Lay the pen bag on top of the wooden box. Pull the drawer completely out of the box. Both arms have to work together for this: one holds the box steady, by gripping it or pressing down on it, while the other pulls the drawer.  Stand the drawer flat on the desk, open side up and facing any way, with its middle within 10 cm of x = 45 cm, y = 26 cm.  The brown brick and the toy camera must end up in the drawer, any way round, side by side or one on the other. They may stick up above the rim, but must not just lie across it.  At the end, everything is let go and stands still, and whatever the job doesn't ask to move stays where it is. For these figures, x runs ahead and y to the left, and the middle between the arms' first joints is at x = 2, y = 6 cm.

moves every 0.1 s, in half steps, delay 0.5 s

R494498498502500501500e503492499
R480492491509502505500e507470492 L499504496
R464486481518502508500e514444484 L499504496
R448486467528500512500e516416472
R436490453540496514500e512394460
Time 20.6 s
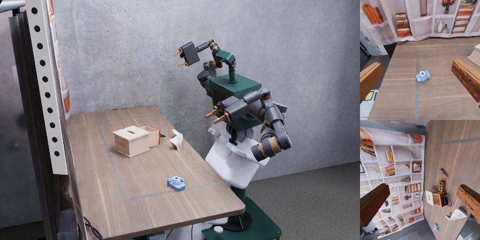C520 R497605827414539468537592514072e579624906 L533628594412537470468501595072e595635546

R432502432550488515500e501374448
R433522407557478513500e485364433
R443550383563468509500e469358419
R460582365565458501500e449360408
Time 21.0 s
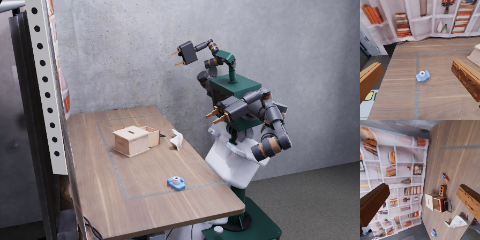C520 R492601824411537472531592522072e580616903 L533628594412537470468501595072e595635546

R484616357565448495500e433372401
R510640362561442489500e423388397
R536652377553442482500e417408397
R557650401545444480500e418430406
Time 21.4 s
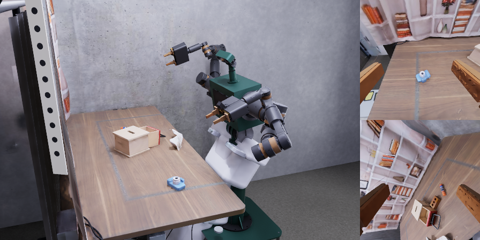C520 R478602808410535475515580559072e579591891 L533628594412537470468501595072e595635546

R568634426535452478500e428450420
R561602451526464481500e443466438
R541562474515478488500e464482462
R518526491505492493500e486494487
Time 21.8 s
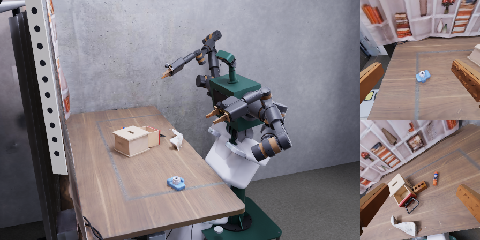C520 R476625778423551461485544588072e567567872 L533628594412537470468501595072e595635546

R505508498
hold
hold
hold
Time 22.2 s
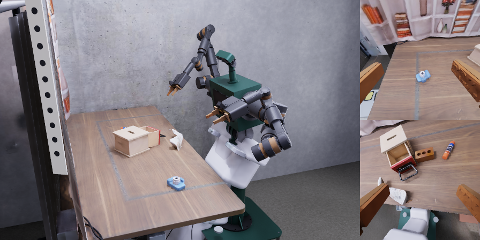C520 R488649764444569455461526588072e554556857 L533628594412537470468501595072e595635546

hold
hold
R497498490500496500500e493498495
R489496471500488500500e474494483
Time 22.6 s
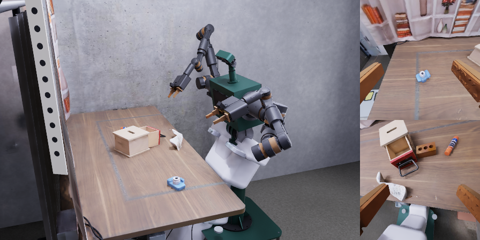C520 R489651764446571455459525588072e552556855 L533628594412537470468501595072e595635546

R480494442500476500500e450488466
R472498416503464499500e424488450
R471508399505454498500e400490434
R477520388504446495500e384500424
R484536387504438495500e374514418
R494554396506434494500e367530414
R507568405506434489500e366546411
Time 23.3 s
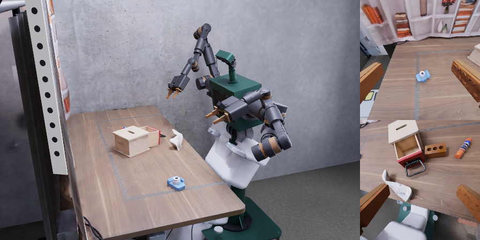C520 R487651755454571448448525581072e545554850 L533628594412537470468501595072e595635546

R515582425506436489500e373560414
R524588443506438487500e382572419
R529588459506442487500e396578426
R527582476505450487500e414578436
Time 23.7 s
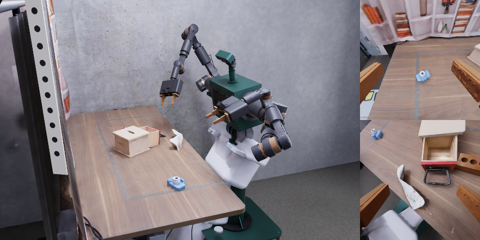C520 R483655731481574436418525552072e521556835 L533628594412537470468501595072e595635546

R525570488502460488500e435570450
R519554494503470492500e453556465
R511532498502482494500e474534478
R504512499501494496500e490514492
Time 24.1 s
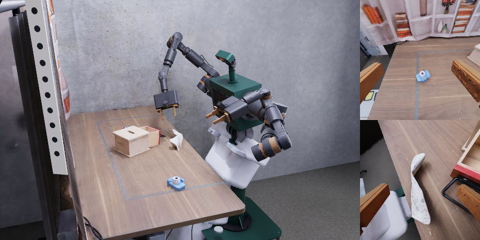C520 R487672716519577439405531509072e496568818 L533628594412537470468501595072e595635546

hold
hold
hold
hold
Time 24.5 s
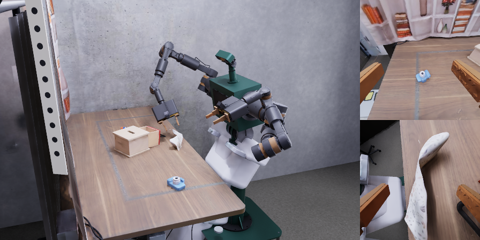C520 R492685714540576449409537484072e483580808 L533628594412537470468501595072e595635546

R506508494498500499495
R512518489498500499495
R517522489
R517522489499500497500
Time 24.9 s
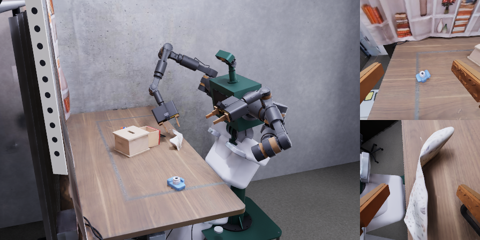C520 R492686714541576450409538483072e482582807 L533628594412537470468501595072e595635546

R517522489
R516520491499500497500
R515520488499500497476
R513522486501500498476
R513520486500500500485
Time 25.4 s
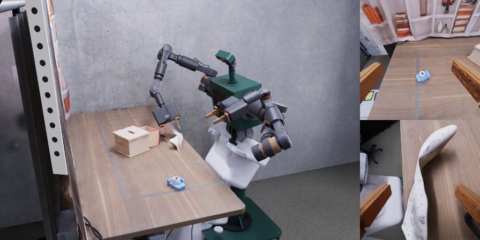C520 R494689712541576449409538483068e480584806 L533628594412537470468501595072e595635546

R513520486500500500495
R513522486
R513520487
R508510494500500500460
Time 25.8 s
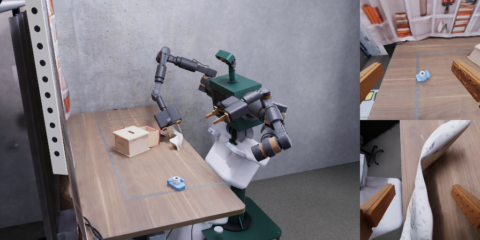C520 R497693709542575449410539483054e478588804 L533628594412537470468501595072e595635546

R503502499500500500460
R501500498500500500464
R501500498500500500476
R500500500500500500486
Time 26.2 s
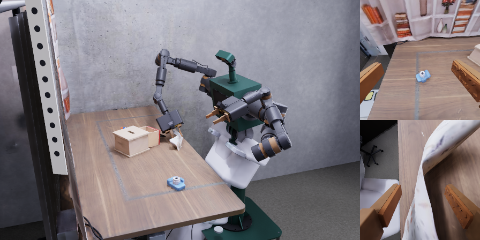C520 R500698706542575449410539483045e477591801 L533628594412537470468501595072e595635546

R500500500500500500489
R500500500500500500490
R500500500500500500490
R500500500500500500490
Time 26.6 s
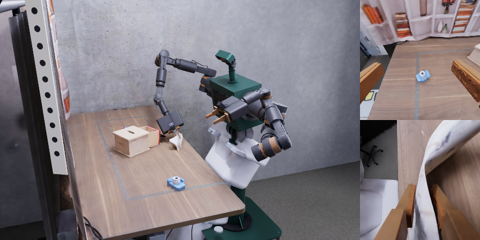C520 R500699706542575449410539483013e476592800 L533628594412537470468501595072e595635546

R500466500
R500430500
R475408492499504502491
R454402486499506502491
R435404480499510502491
R430410476499512502491
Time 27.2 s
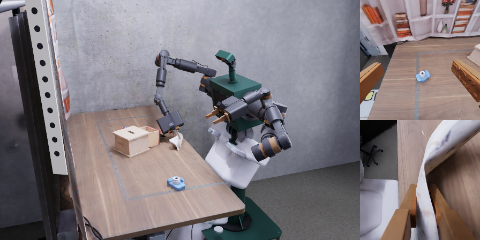C520 R501698706543575449410540483010e477591800 L533628594412537470468501595072e595635546

R428412475501512503491
R428412475501510503491
R426412475499510504491
R428414475499512502491
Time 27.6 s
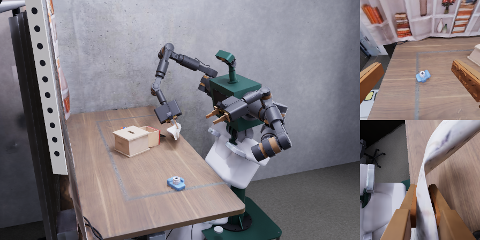C520 R495679704542574447410541486010e484581802 L533628594412537470468501595072e595635546

R440426479499510502491
R447438482499508502491
R472468490
R492492497
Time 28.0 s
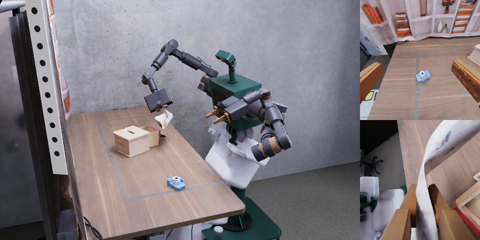C520 R480660699537575445409540494010e490575800 L533628594412537470468501595072e595635546

hold
hold
hold
hold
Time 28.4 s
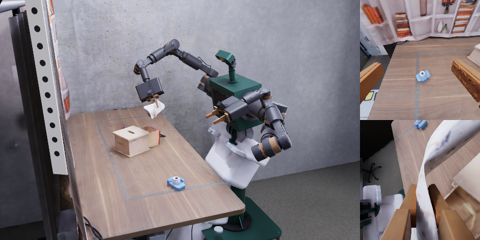C520 R468645695532575442408539500010e492575797 L533628594412537470468501595072e595635546

R494504494e496506494
R473514480501500504491e477526486
R449526463500502506491e458554475
R425538453499506504491e444578466
R408552453499512502491e439596462
R398562465500518500491e444602466
R400566478499522496491e455598472
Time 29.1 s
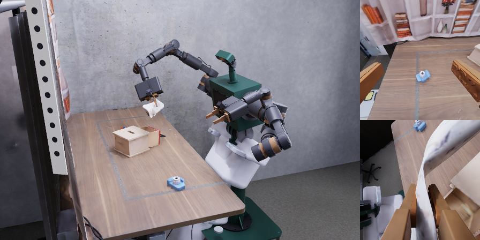C520 R466645694531575442408538500010e490577795 L533628594412537470468501595072e595635546

R417562490499520496491e468582476
R449544499501512496491e482552485
R481518500e494522494
R496504499
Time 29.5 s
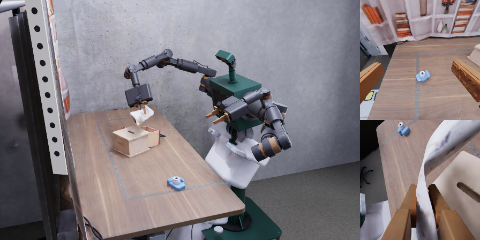C520 R449654685524576440406534506010e480592789 L533628594412537470468501595072e595635546

hold
hold
hold
R503510503
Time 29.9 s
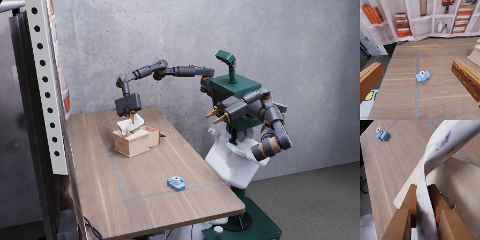C520 R435666684520576439409537517010e473607785 L533628594412537470468501595072e595635546

R507522505500502500491
R508526507
R506518506500502500491
R503514503
R501512503
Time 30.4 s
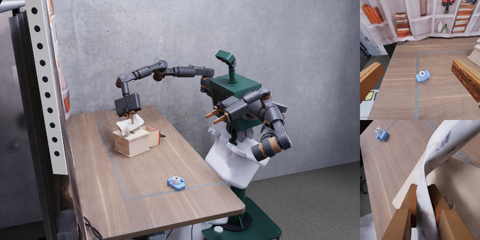C520 R435666683519576438409537517010e473607785 L533628594412537470468501595072e595635546

R500508500500500500528
R500502500500500500528
R500500500500500500521
R500500500500500500509
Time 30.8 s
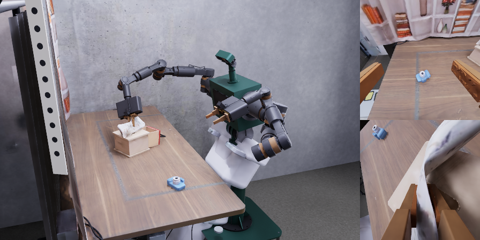C520 R436670684519576438409537518010e472607788 L533628594412537470468501595072e595635546

hold
hold
hold
R494482517
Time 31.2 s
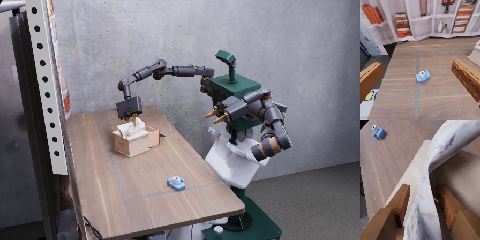C520 R436671684518576438409537519032e472607789 L533628594412537470468501595072e595635546

R489462532
R475444542499500502495
R465436547499500502495
R458446536500502500489
R455458525500502500491
R475478510500500500495
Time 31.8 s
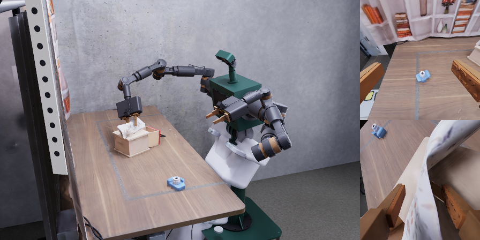C520 R435670687519576438409537519037e472606790 L533628594412537470468501595072e595635546

R494496500
hold
hold
hold
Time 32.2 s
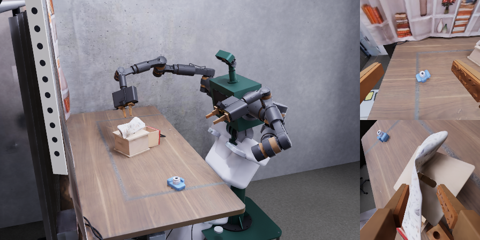C520 R428657695518576438409537519027e472603793 L533628594412537470468501595072e595635546

hold
R497508497500504500500e499500504
R488530485500512500500e495502507
R483556475500520500500e494508506
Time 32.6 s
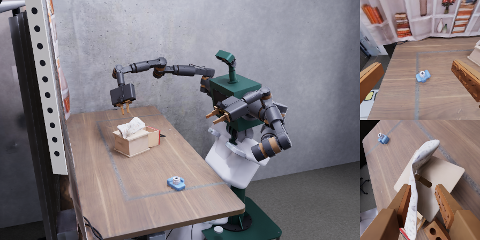C520 R426655696518576438409537519025e472604790 L533628594412537470468501595072e595635546

R482570473502526501500e492510510
R485572476501528498500e492510510
R489560482499524497500e494510506
R494540492501514498500e496506505
R499516497e497504501
hold
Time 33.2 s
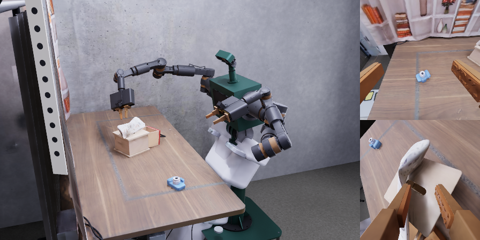C520 R423663691510576436411536529025e472605791 L533628594412537470468501595072e595635546

hold
hold
hold
R500502500
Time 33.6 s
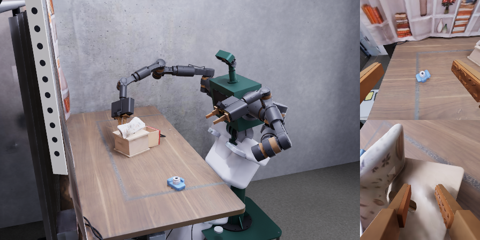C520 R421673688502576435417537541025e471607792 L533628594412537470468501595072e595635546

R500504500
R500504500
R500506500
R500504500
R500504500
R500506500
R500506500
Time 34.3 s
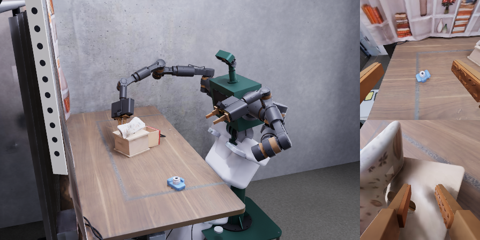C520 R421673688502576435417537541025e471607792 L533628594412537470468501595072e595635546

R500504500
R500504500
R500504500
R500506500
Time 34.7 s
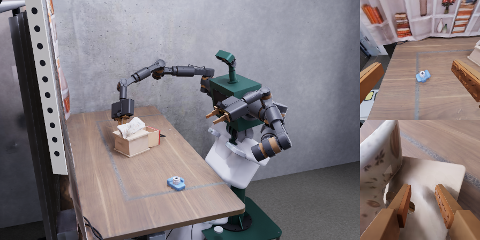C520 R421674688502576435417537542025e470607793 L533628594412537470468501595072e595635546

R500506500
R500506500
R500504500
R500500500
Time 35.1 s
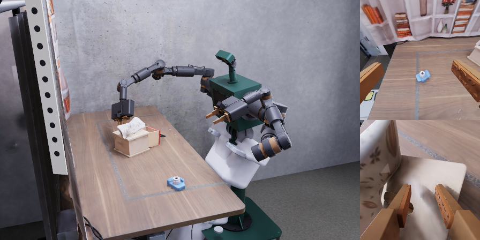C520 R421675688502576435417537542025e470608793 L533628594412537470468501595072e595635546

hold
hold
hold
L494500504501502498500e496498501
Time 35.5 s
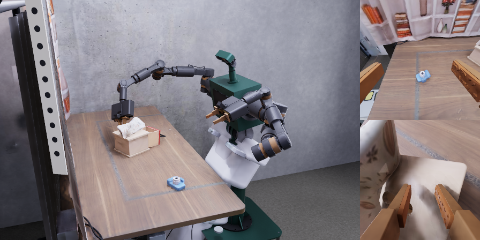C520 R420676688501576435417538542024e470608793 L533628594412537470468501595072e595635546

L478504522499510491500e479492505
L455512546498518482500e459484513
L435518571498526474500e437474523
L421524593498534468500e421470532
L411532615497538465500e408466545
L407540633496542463500e399460558
L409548648495544460500e395458572
L412558658494544462500e394458586
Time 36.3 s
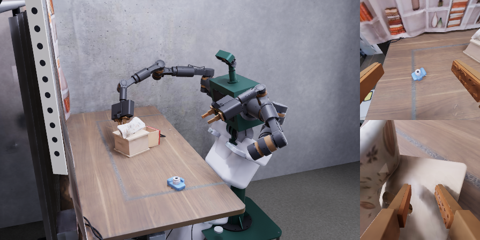C520 R420676688501576435417538542024e470608793 L526630601414546478477504597072e589633549

L415564665493542464500e396460599
L423572668493538466500e402462612
L428576666493536472500e411466622
L432580659493532478500e425474626
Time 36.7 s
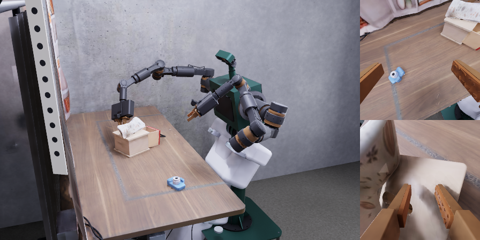C520 R420676688501576435417538542024e470608793 L507638626426567501509509599072e570626559

L436580647493528485500e437478628
L441576634493524489500e450484627
L446568619491522495500e460490622
L452560602492518499500e472494611
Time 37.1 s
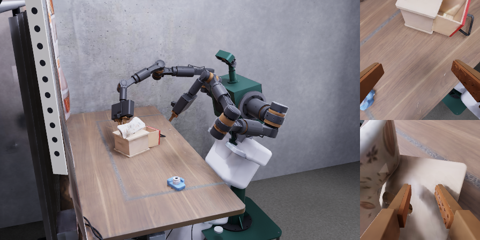C520 R420676688501576435417538542024e470608793 L490652662449584517541506591072e549618580

L460550586493514502500e482496595
L466540569494512504500e488498576
L477528549496508505500e493500557
L486516527497504503500e498500531
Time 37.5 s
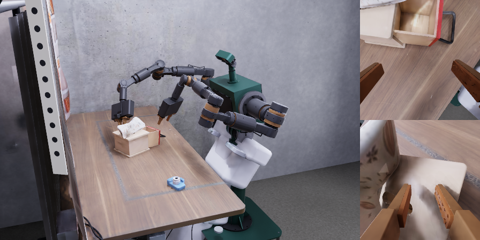C520 R420676688501576435417538542024e470608793 L476668692462590522559505581072e537613606

L494504511e500500513
hold
hold
hold
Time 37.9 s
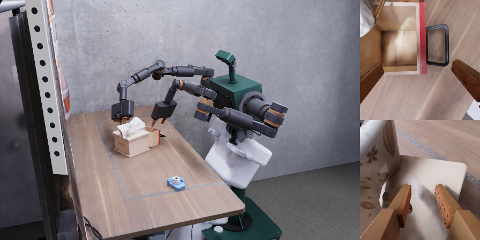C520 R420676688501576435417538542024e470608793 L468678709463590522567510574072e533613624

hold
R500502500 L495512502
L492522506
L492526506
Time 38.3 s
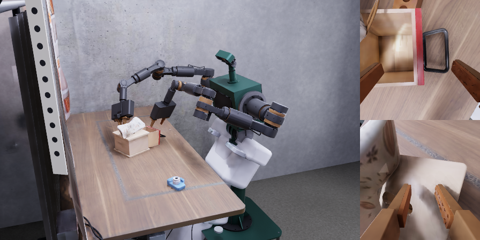C520 R420676688501576435417538542024e470608793 L467679711462590522567511573072e532613628

L489526507
R500502500 L492520506
L494520506500500500462
L492524506500500500462
L490526505500500500471
L490526505500500500483
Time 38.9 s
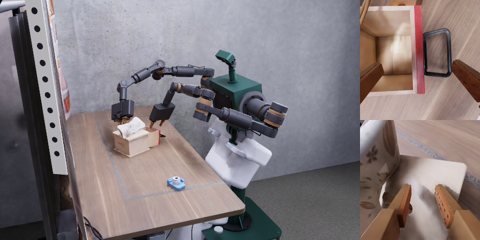C520 R420676688501576435417538542024e470608793 L465682712462590522567511573072e532615630

L492520504500500500494
L497510503500500500461
L500502500500500500463
L500500500500500500472
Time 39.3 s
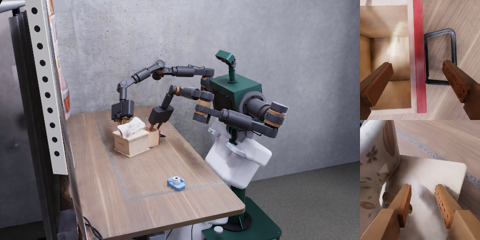C520 R420676688502576435417538542024e470608793 L463687713462590522567511573046e531618632

L500500500500498500483
L500500500500498500486
L500500500501500498486
L500500500500500500486
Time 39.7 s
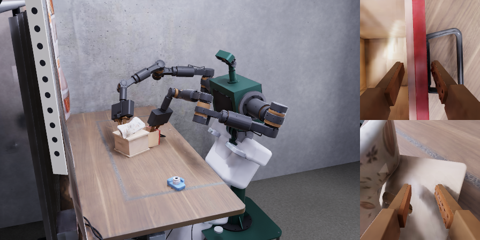C520 R420676688502576435417538542024e470608793 L462690714462590522567511573022e530620633

L503494503504500495490
L505488504510500491490
L505486504512500489490
L505486504512500489490
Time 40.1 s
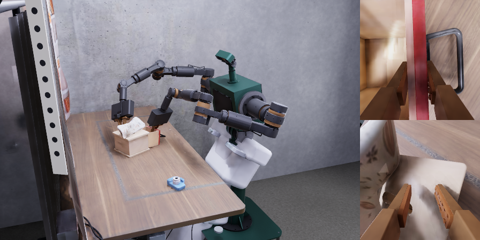C520 R420676688502576435417538542024e470608793 L462690714462590522567511573015e530620633

L511490512509498493490
L517496519
L519498519
L518498517
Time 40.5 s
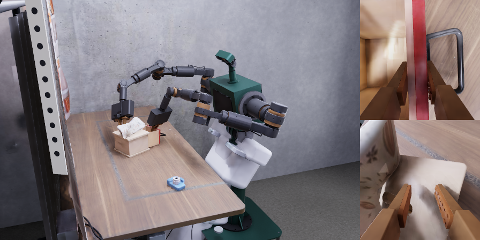C520 R420676688502576435417538542024e470608793 L462689715465590525568506573015e530621632

L517498519
L518498521503500499490
L520496522
L519496519
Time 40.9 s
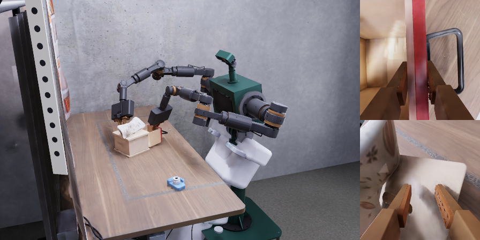C520 R420676688502576435417538542024e470608793 L465687716469591529567499574015e530621631

L519496519
L519496519501502498490
L518496521
L518498521
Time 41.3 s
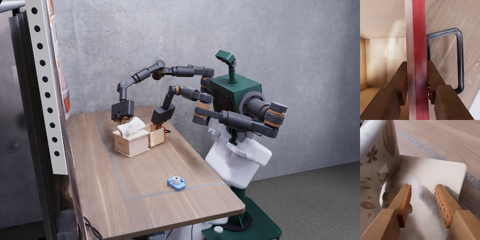C520 R420676688502576435417538542024e470608793 L469688721470591530567497574015e530620633

L518498521
L517498519503500499490
R500470500 L509480510
R500438500 L501462503
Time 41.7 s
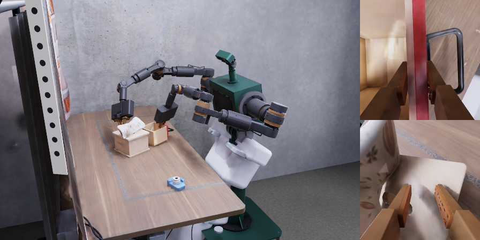C520 R420676688502576435417538542024e470608793 L473687725471591531567496574015e530619635

R504420514501494503510 L498448499
R507406528500488506510 L498440499
R511414553503478510527 L497436501
R514426575504470514523 L499436502
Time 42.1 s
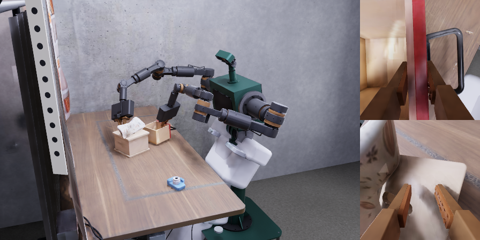C520 R421676688502576435417538542024e470607793 L477686729472591531567495574015e531618637

R512438570502474513530 L499444502
R513448560503478510518 L499452502
R506470532502488505507 L499474502
R500490506 L499492502
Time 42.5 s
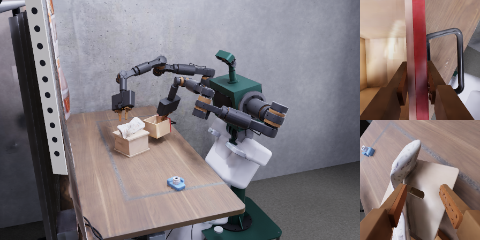C520 R423661693505577437414535536038e473601795 L477675729472591532567495574015e532613637

hold
hold
hold
hold
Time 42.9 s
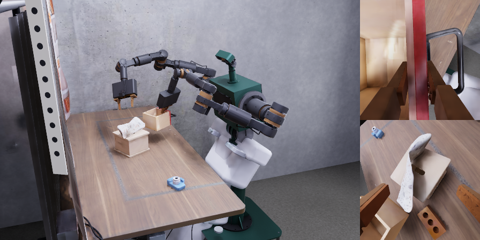C520 R425649706510579440406527520072e474593803 L477665729472591532567495574015e534609639

L503500497498502499490e499502497
L511504487497510497490e494510485
L522510474498518495490e490524469
L532514462498526493490e486538455
L538514450499534491490e486548442
L543514437499540491490e486560436
